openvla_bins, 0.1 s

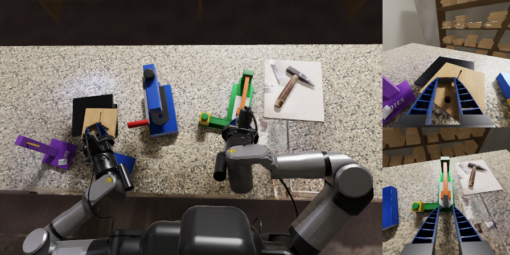R 181 -18 937, 18 -48 86, 98 19 -9, 31. L -393 3 1015, -43 -76 49, 89 -45 9, 39. Camera 1083, -4 -28 -96

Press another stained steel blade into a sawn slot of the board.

128 128 128 128 128 128 81 128 128 128 128 128 128 86
